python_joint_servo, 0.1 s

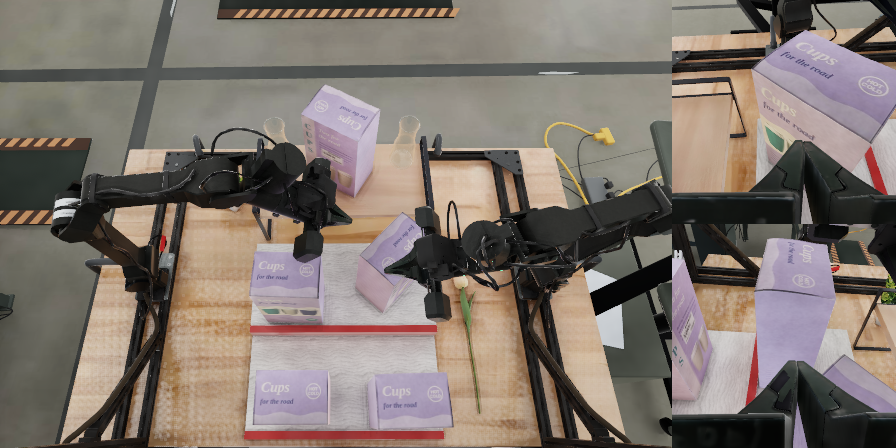R joints 17 70 67 -27 14 5, -67 -81 311, 0 88 -48, 100 3 6, 0. L joints 8 90 85 -31 10 7, 33 -2 303, -6 -83 -56, -100 7 0, 0. Camera -303 11 1023, 42 1 -91, 0 -100 -1
right.servo_j([0.301, 1.225, 1.169, -0.472, 0.240, 0.079])
right.gripper.move(0.000)
left.servo_j([0.133, 1.575, 1.488, -0.534, 0.178, 0.118])
left.gripper.move(0.000)

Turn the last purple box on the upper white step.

right.servo_j([0.282, 1.158, 1.107, -0.461, 0.196, 0.046])
left.servo_j([0.120, 1.608, 1.525, -0.542, 0.143, 0.093])
